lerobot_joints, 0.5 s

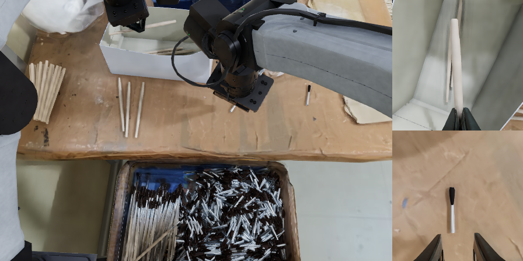R joints 41 122 96 -59 13 70, 347 -55 57, 22 -11 -97, -49 -87 -2, 27. L joints -17 135 134 -79 5 54, 469 152 126, 14 -14 -98, -94 -32 -9, 6. Camera 59 10 553, 39 4 -92, 4 -100 -2
{"right_j1.pos": 41.3, "right_j2.pos": 121.8, "right_j3.pos": 96.3, "right_j4.pos": -58.8, "right_j5.pos": 13.2, "right_j6.pos": 70.5, "right_grip.pos": 28, "left_j1.pos": -16.8, "left_j2.pos": 135.1, "left_j3.pos": 134.5, "left_j4.pos": -79.3, "left_j5.pos": 5.3, "left_j6.pos": 54.3, "left_grip.pos": 6}

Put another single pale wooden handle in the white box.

{"right_j1.pos": 39.7, "right_j2.pos": 125.6, "right_j3.pos": 94.6, "right_j4.pos": -54.7, "right_j5.pos": 13.6, "right_j6.pos": 69.2, "right_grip.pos": 29, "left_j1.pos": -16.2, "left_j2.pos": 139.6, "left_j3.pos": 129.9, "left_j4.pos": -67.1, "left_j5.pos": 10.2, "left_j6.pos": 65.5, "left_grip.pos": 0}
